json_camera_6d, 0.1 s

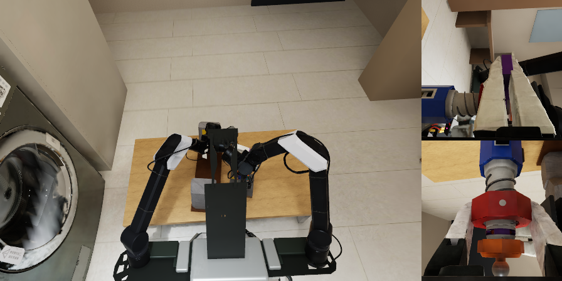R 151 101 1039, 14 3 99, -98 -11 14, 50. L 160 41 1058, 98 14 -14, -4 -53 -85, 9. Camera 1439, -3 -56 -83
{"right": {"position": [0.151, 0.101, 1.039], "rotation": [-0.116, 0.993, -0.015, -0.983, -0.112, 0.143], "gripper": 0.050}, "left": {"position": [0.160, 0.041, 1.058], "rotation": [0.193, -0.838, 0.510, -0.041, -0.527, -0.849], "gripper": 0.009}}

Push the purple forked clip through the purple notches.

{"right": {"position": [0.151, 0.101, 1.039], "rotation": [-0.116, 0.993, -0.015, -0.983, -0.112, 0.143], "gripper": 0.009}, "left": {"position": [0.159, 0.047, 1.055], "rotation": [0.195, -0.843, 0.501, -0.044, -0.518, -0.854], "gripper": 0.000}}
